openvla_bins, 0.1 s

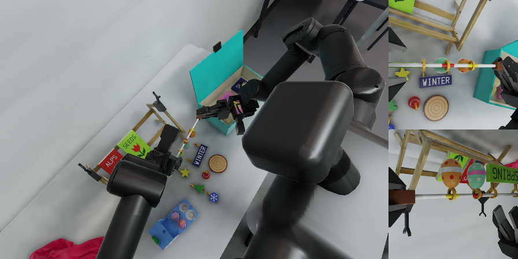R 26 -68 912, -98 18 -8, 0 -44 -90, 18. L -76 103 782, 22 -3 98, 90 39 -19, 33. Camera 989, 0 -44 -90

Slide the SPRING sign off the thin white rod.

128 128 128 128 128 128 0 128 130 135 129 128 128 81
